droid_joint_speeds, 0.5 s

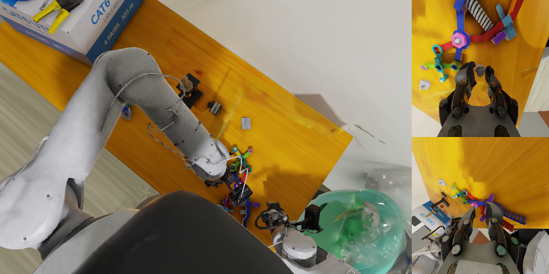R joints 23 -47 -64 -125 102 1 -29, 314 -137 103, 36 35 -86, -65 -57 -50, 23. L joints -9 -76 47 -102 21 -4 -30, 286 42 57, 0 -22 -97, -98 19 -4, 20. Camera 182 20 1039, 19 16 -97, 63 -78 0

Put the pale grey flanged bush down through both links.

[-0.04, 0.24, -0.14, 0.16, -0.73, -0.37, 0.56, 0.74, 0.11, 0.44, -0.04, -0.04, 0.40, -0.07, 0.71, 0.93]
